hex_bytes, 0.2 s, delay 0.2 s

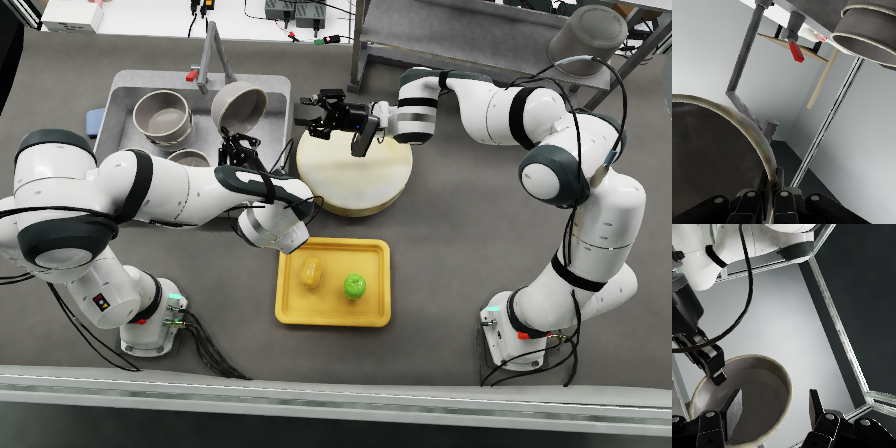R -75 840 611, -93 -35 -13, 29 -89 35, 60. L -273 896 586, -56 -13 82, -78 41 -47, 8. Camera 1220, 1 94 35, 100 -1 0

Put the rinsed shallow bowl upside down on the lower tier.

7CD8129088008008005407FC7F87FC80280A7FEFFE
